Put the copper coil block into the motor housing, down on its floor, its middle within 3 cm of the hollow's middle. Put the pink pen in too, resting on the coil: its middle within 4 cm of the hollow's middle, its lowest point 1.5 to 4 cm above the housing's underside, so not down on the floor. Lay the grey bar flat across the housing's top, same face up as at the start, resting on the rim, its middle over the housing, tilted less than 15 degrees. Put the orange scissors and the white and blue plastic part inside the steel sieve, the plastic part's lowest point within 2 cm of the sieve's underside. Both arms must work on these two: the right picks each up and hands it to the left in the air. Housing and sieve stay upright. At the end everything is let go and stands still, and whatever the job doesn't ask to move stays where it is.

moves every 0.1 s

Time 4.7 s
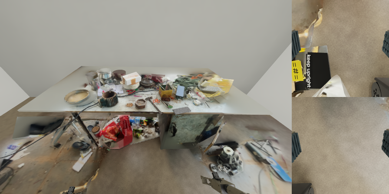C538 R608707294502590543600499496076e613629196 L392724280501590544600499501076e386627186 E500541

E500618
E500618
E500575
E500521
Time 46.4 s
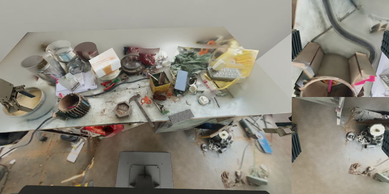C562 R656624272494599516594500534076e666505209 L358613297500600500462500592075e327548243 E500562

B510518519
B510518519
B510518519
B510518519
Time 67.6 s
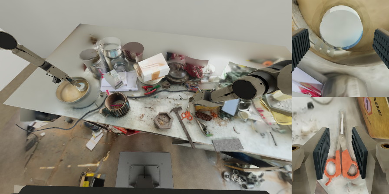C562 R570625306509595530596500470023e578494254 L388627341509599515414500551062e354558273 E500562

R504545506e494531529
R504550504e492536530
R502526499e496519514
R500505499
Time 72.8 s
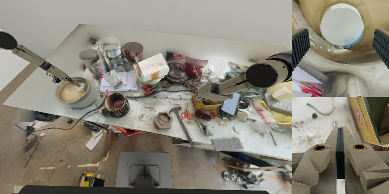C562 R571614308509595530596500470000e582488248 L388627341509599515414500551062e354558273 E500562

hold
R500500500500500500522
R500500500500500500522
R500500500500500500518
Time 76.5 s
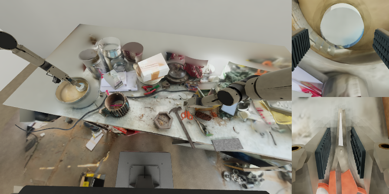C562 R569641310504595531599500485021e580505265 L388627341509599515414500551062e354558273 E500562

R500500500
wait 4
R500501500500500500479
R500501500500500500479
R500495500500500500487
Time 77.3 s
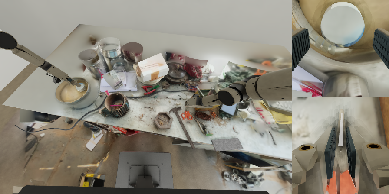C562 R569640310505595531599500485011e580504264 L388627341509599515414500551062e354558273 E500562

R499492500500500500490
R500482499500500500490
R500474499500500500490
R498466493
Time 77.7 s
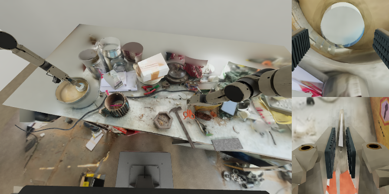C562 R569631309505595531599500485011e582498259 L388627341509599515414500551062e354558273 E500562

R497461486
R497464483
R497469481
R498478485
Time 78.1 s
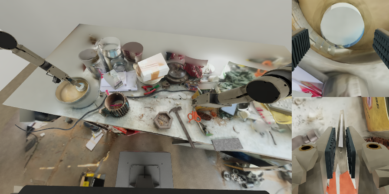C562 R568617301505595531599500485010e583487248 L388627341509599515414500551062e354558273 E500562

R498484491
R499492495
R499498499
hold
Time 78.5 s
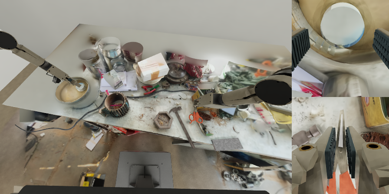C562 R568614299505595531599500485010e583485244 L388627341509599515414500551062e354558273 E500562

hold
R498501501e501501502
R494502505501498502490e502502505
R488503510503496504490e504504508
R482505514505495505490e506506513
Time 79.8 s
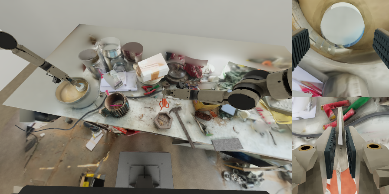C562 R524611319450570552586547520011e595501266 L388627341509599515414500551062e354558273 E500562

R447474508508493525490e515529525
R452468505507494527490e516531523
R459463502507495527490e516532521
R468459500506496527490e516533519
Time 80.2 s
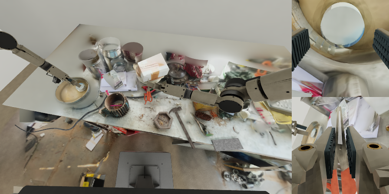C562 R504596321423537553559573534011e602514276 L388627341509599515414500551062e354558273 E500562

R477456499505497528490e516533517
R486456498505498527490e515534514
R495457497504498526490e515533512
R504459496504498524490e514531509
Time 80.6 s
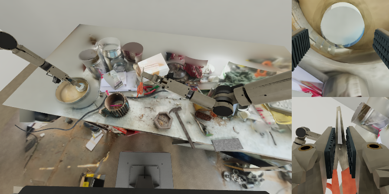C562 R499576320414498551524587543011e609528281 L388627341509599515414500551062e354558273 E500562

R510463496504499522490e513529507
R514468496503499521490e511527505
R516473496503499518490e509524504
R516478496502500515490e508520502
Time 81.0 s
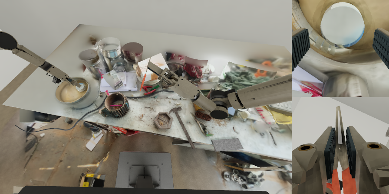C562 R505562318418470549497587549011e613538283 L388627341509599515414500551062e354558273 E500562

R515483497501500512490e507516502
R512489497501500508490e505512501
R507494499501500505490e502507500
R502498500e500503500
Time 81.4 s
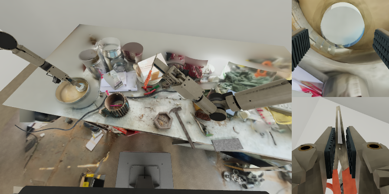C562 R509557317422460548487586550011e615543284 L388627341509599515414500551062e354558273 E500562

hold
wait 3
L521498502501502495500e502503501
L576490503504505483500e510511505
L637473496505508468500e520521509
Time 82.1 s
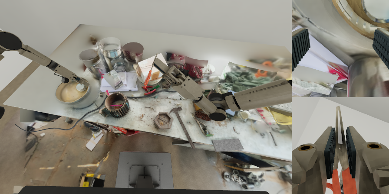C562 R509557317422460548487586550011e615543284 L412623342529594518418515556062e357561274 E500562

L675446477502510455500e528529510
L603462481500506472500e518518506
L597445468496506469500e520521504
L632397446490507451500e531532504
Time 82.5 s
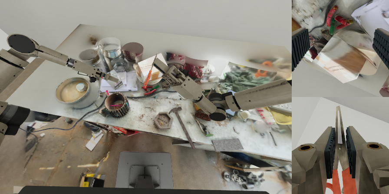C562 R509557317422460548487586550011e615543284 L468596328578562509446558561062e367571277 E500562

L575433462492505470500e520521502
L549435466491505474500e518519499
L551409459487505466500e522524498
L529434470490504476500e516518497
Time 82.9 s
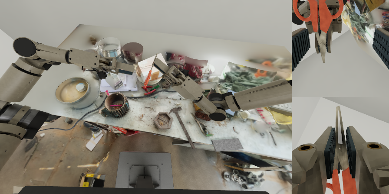C562 R509557317422460548487586550011e615543284 L492563311597522495483584551062e376580277 E500562

L508476488496501491500e505507498
L501497497
hold
hold
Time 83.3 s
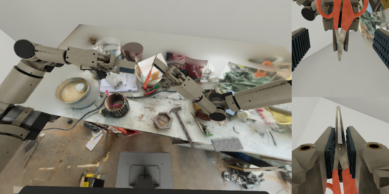C562 R509557317422460548487586550011e615543284 L493559309598518495487586549062e377582276 E500562

hold
R497496500 L503497500501501500488
R494493500 L506494500501501500488
R491489500 L509492500500500500491
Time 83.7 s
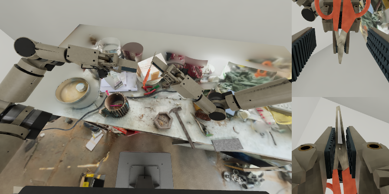C562 R507555317422460548487586550011e614542284 L495558309598518494488586550051e379580277 E500562

R490487500 L511491500
R490486500 L511490500
R489486500 L511490500
R492491500 L508493500
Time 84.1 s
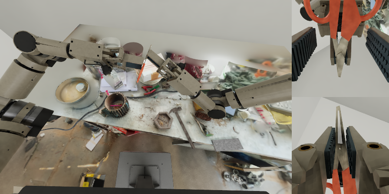C562 R503550317422460548487586550011e612538284 L499554309598518494488586550050e382577279 E500562

R496495500 L504496500
R499498500 L502499500500500500460
L501500500500500500460
L500500500500500500461
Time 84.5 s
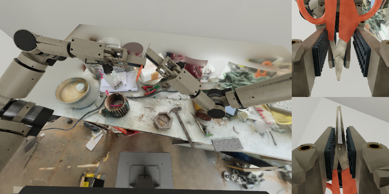C562 R503549317422460548487586550011e612538284 L500553309598518494487586550025e382577279 E500562

L500500500500500500476
L500500500500500500476
L500500500500500500476
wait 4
R500500500500500499520
R500500500500500499520
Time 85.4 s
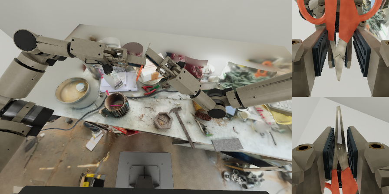C562 R503549317422460548487586550019e612537283 L500553309598518494487586550025e382576280 E500562

R502497499500500500540 L497496500
R505494499500500500540 L495492501
R510490498500500500539 L491484503
R513487497500500500521 L487478503
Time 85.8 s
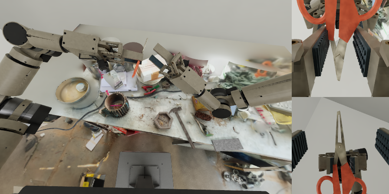C562 R506546316422460548487586550070e615535283 L497548310598518494487586550025e381574280 E500562

R510489498500500500509 L489483503
R507492499 L493489502
R504496499 L496494501
L499498501
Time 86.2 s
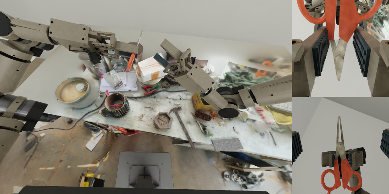C562 R508543316422460548487586550074e617532282 L494544311598518494487586550025e380571281 E500562

hold
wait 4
L498507502500499502490e498500500
L491525508498497508490e493498499
L480548517495493516490e488496498
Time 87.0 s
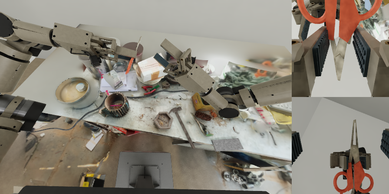C562 R508543316422460548487586550074e618532282 L491552313596527497477585547024e377570281 E500562

L466567526492489523490e482495496
L448581531490484527490e478494494
L428589535488479531490e473494492
L408591535486475533490e473492490
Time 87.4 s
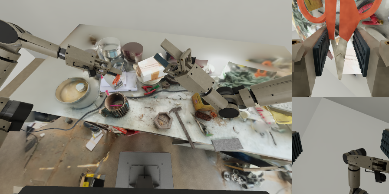C562 R508543316422460548487586550074e617532282 L465589328573567513432570521024e368568278 E500562

L390585531486471533490e472492489
L377575523487468533490e472493487
L371561512488466531490e474493486
L373546502490467528490e476493486
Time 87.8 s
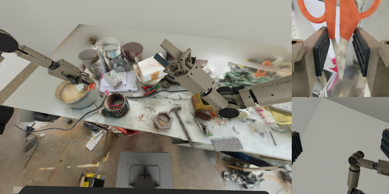C562 R508543316422460548487586550074e617532282 L411620336523595522409529470024e356565273 E500562

L383532494492470525490e479494487
L402519489494474521490e484495489
L428510488496480515490e488497491
L459505492498488508490e493498494
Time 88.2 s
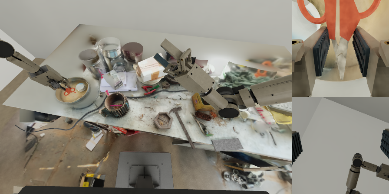C562 R508543316422460548487586550074e617532282 L374627333489598516421501439024e350563269 E500562

L486502497500496503490e497499498
L497500499
hold
hold
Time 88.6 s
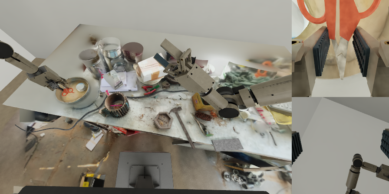C562 R508543316422460548487586550074e617532282 L372627333487598517422500437024e349563268 E500562

hold
L500506500
L500512500
L500514500
L500514500
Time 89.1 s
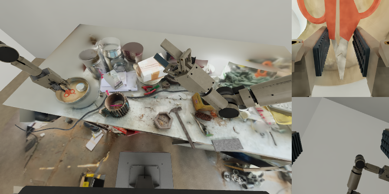C562 R508543316422460548487586550074e617532282 L372632333487598517422501437024e349565267 E500562

L500514500
L500514499
L500514499
L499515500
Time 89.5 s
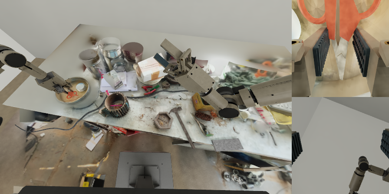C562 R508543316422460548487586550074e617532282 L372638333487598517422501437024e349567267 E500562

L499509500
L500502499499500500518
L500500500499500500518
L500500500500500500516
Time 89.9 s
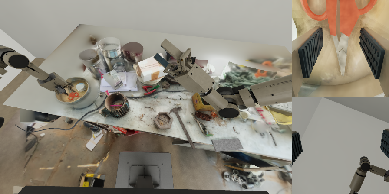C562 R508543316422460548487586550074e617532282 L372640333487598516422500437039e349568267 E500562

hold
hold
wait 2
L500494500
L500488500
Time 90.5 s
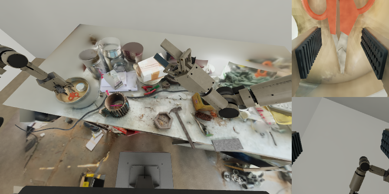C562 R508543316422460548487586550074e617532282 L372638333487598516422500437041e349567267 E500562

L502479499
L503472498
L509470490501500500534
L516471481501500500534
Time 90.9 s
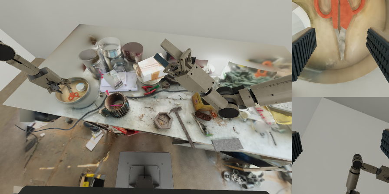C562 R508543316422460548487586550074e617532282 L375626329487598516422500437060e349563268 E500562

L517474480500500500524
L516477482500500500507
L512483487
L509488491
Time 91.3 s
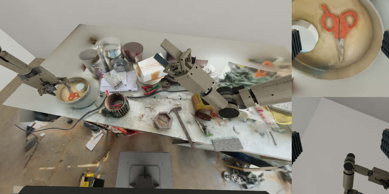C562 R508543316422460548487586550074e617532282 L381618322487598516423500437075e348560268 E500562

L504494496
L501499499
hold
hold
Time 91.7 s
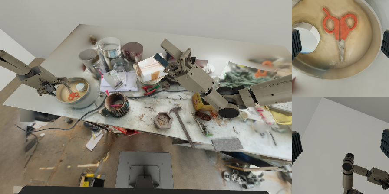C562 R508543316422460548487586550074e618531282 L381617321487598516422500437075e348559268 E500562

hold
R500502499501500498500e501498499
R503508494506499494500e503494498
R509517487513498489500e506489496
R515526483519497483500e510485493
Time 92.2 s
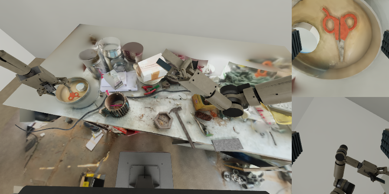C562 R510549311416465541497579561074e620528280 L381617321487598516423500437075e348559268 E500562

R523536480523496478500e514481491
R533545478525495475500e516478488
R546554477526493472500e518477485
R560560476526492470500e520476482
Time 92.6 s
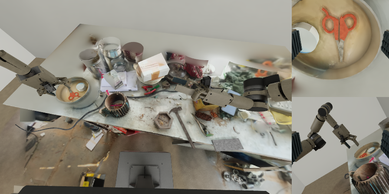C562 R527570300403491522515547587074e627519274 L381617321487598516422500437075e348559268 E500562

R574563475525491469500e522476480
R587562473522490469500e523477477
R597558471518490469500e524479475
R603551467515489471500e524481474
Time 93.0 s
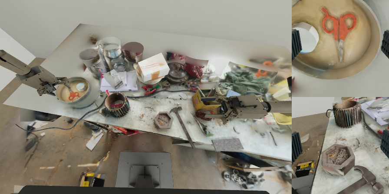C562 R566596286406533509513511599074e636509264 L381617321487598516422500437075e348559268 E500562

R604543461511489473500e523484474
R600535457508490476500e521486474
R590525456505491480500e519490476
R578517457502492483500e517492478
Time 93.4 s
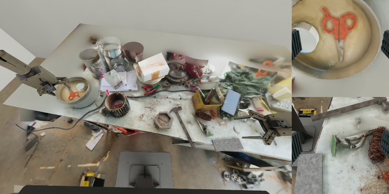C562 R607610266422562500499499600074e645504254 L381617321487598516422500437075e348559268 E500562

R562512462500493487500e514495482
R544507471499495491500e510497487
R525503483500498495500e506499492
R509501494e503500497
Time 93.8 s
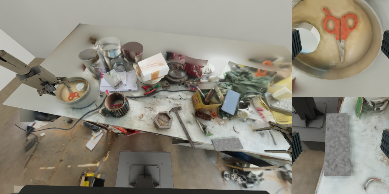C562 R622613255430571495493500600074e648503249 L381617321487598516422500437075e348559268 E500562

R502500499
hold
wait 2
R496508500e502506505
R488527501500499501500e505519514
